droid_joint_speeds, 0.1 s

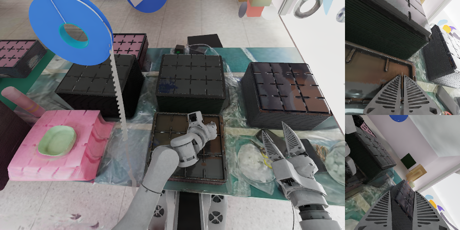R joints -136 -41 5 -145 -17 -27 -13, 471 -287 276, 98 0 -20, 16 -62 77, 58. L joints 80 -4 21 -99 -57 45 40, 577 -105 100, 63 -40 -67, 1 -85 52, 4. Camera 212 29 780, 52 8 -85, 8 -100 -5

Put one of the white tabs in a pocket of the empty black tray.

[0.00, 0.00, 0.00, 0.00, 0.00, 0.00, 0.00, 0.50, 0.10, 0.00, -0.05, -0.33, -0.12, 0.18, 0.22, 0.88]
